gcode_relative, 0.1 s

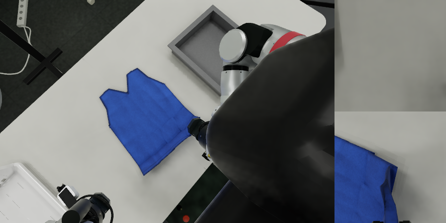R 181 -92 114, 42 -14 -90, -90 -22 -39, 12. L 251 327 186, 14 0 -99, 2 -100 0, 32. Camera 176 81 922, 16 -17 -97, -73 -68 0

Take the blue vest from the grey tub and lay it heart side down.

T1 G91 G1 X-8.0 Y-3.0 Z-10.9 A1.3 B0.5 C-0.9 S0.0
T2 G91 G1 X0.0 Y0.0 Z0.0 A0.0 B0.0 C0.0 S30.8
